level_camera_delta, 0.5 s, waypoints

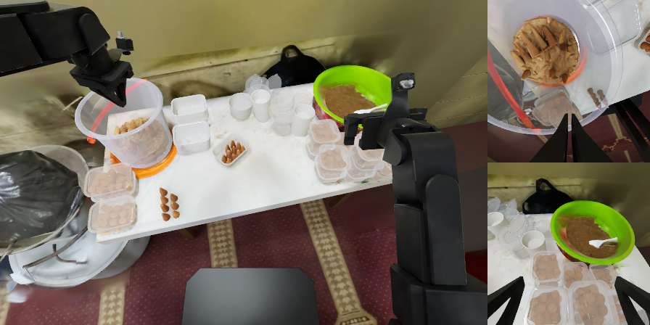R 283 374 330, 6 52 85, 99 -12 1, 99. L -293 373 383, -1 100 -5, 96 -1 -27, 3. Base. Camera 623, 0 87 50, 100 0 0

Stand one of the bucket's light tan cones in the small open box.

R500500500 L452613495491488504514 B500500500
